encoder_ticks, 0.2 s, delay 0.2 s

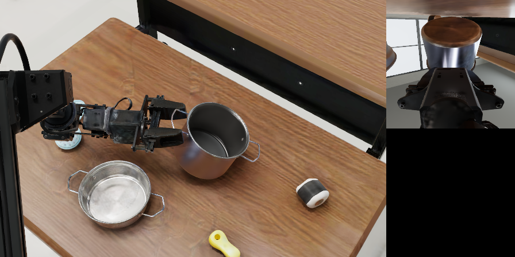R joints 43 45 10 -82 101 -35, 341 103 85, 51 -86 7, 86 50 -3, 36. Camera 26 -165 610, 49 37 -79, 61 -80 0
2535,2557,2158,1114,3195,1651,36

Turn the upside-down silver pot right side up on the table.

2534,2576,2143,1118,3200,1666,52
